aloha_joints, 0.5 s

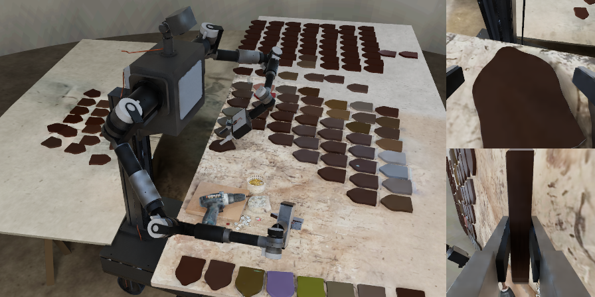R joints 143 -62 -118 -50 95 93 5, 589 -264 78, 0 83 -56, 0 -56 -83, 11. L joints 18 51 12 -118 -117 71 91, 146 217 55, -71 -27 -65, -35 94 0, 82. Camera 792 -1535 1267, -28 77 -56, 94 34 0
[0.311, 0.885, 0.209, -2.061, -2.045, 1.241, 1.593, 1.00, 2.504, -1.078, -2.055, -0.878, 1.654, 1.622, 0.095, 0.14]

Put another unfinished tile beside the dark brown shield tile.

[0.331, 0.897, 0.223, -2.083, -2.015, 1.211, 1.563, 1.00, 2.504, -1.078, -2.055, -0.878, 1.654, 1.621, 0.095, 0.00]
